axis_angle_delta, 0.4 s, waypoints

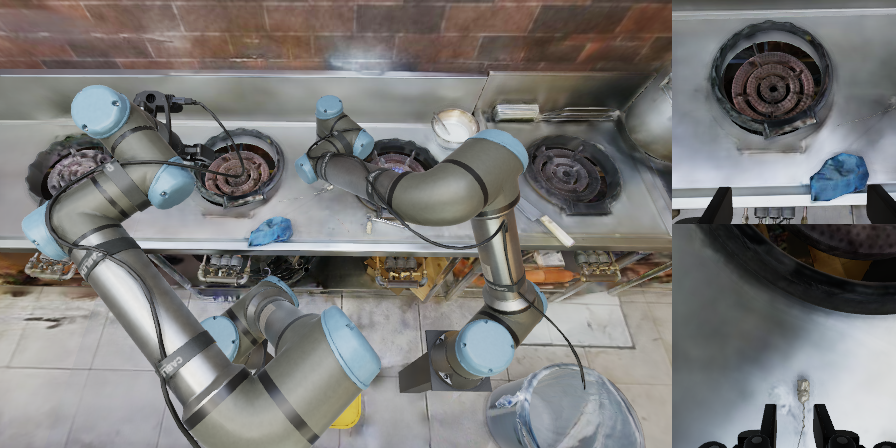R 597 64 69, 0 0 -100, -88 -47 0, 27. L 374 376 416, 45 0 -89, -1 -100 0, 88. Camera -144 24 1051, 48 1 -87, 1 -100 0

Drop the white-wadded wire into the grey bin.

right position: -0.9 -0.5 -4.7; rotation: 0.01 -0.01 1.00 1.5; gripper: 2.7
